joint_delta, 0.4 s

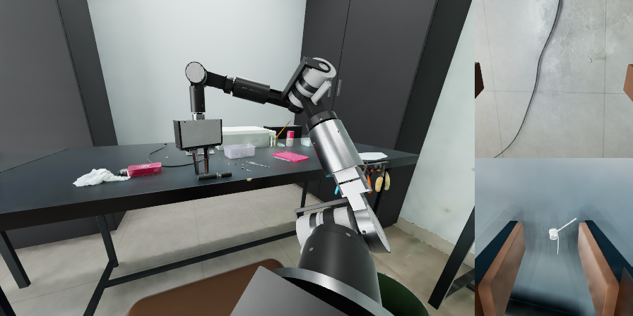R joints 56 66 -32 -72 138 103 58, 479 -390 15, 0 0 -100, -32 -95 0, 28. L joints -44 39 4 -116 -113 100 -24, 492 470 -85, 28 4 -96, -64 -74 -21, 74. Torso joints 135. Base. Head -56 17. Camera 96 -35 208, 53 -79 -29, -83 -56 0

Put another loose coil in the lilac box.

R499499499496499497501473 E501500
